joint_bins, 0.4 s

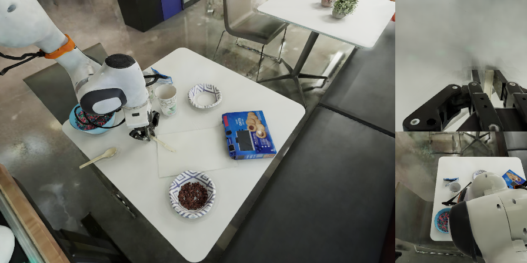R joints 19 39 -13 -128 29 165 65, 511 14 13, 0 0 -100, 100 9 0, 24. Camera 313 -405 650, 43 37 -82, 64 -77 -1

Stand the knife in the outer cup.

128 128 128 128 128 128 128 71
